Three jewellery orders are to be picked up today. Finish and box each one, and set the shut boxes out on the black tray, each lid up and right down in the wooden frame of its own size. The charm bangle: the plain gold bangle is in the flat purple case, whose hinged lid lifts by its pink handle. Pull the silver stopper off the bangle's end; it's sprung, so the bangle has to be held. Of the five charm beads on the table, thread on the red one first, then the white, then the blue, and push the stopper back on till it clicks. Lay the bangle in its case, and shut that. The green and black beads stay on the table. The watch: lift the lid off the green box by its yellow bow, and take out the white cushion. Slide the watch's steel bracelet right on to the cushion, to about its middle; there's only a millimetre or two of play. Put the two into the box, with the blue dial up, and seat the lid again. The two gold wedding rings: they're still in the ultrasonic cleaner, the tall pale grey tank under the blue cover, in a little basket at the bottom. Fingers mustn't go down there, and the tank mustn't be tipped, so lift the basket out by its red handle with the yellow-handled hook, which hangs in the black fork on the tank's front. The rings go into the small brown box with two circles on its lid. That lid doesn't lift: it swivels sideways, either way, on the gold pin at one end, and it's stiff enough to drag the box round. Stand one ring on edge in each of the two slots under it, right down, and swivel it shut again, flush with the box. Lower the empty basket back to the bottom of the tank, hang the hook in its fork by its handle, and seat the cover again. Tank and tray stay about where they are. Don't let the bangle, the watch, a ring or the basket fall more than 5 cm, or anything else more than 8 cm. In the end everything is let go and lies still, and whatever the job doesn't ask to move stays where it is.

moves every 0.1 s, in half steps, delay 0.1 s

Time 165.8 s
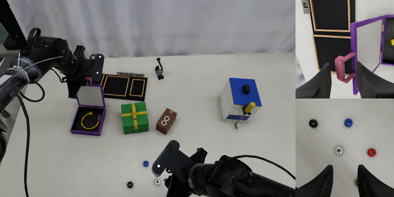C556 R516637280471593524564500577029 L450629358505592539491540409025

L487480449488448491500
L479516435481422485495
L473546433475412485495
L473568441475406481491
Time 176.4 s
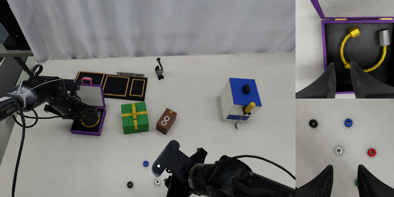C556 R516637280471593524564500577029 L441654334501599514600500495014

L498484504
L498484504
L500486502
L500492500
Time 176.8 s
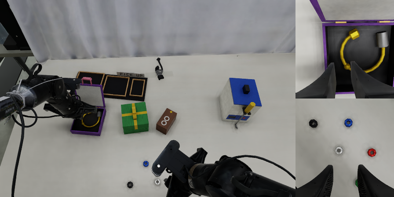C556 R516637280471593524564500577029 L441653335501599516600500495014

hold
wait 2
L500504502500498500500
L500508504500496500500
L500512504500492500500
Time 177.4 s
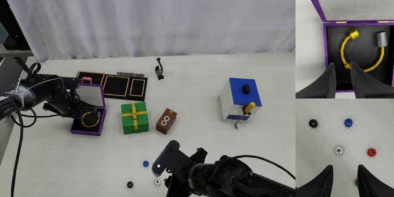C556 R516637280471593524564500577029 L441652335501599516600500495014

L500516504500490500500
L500522502498490500500
L502526502500490500500
L504528504500492500500
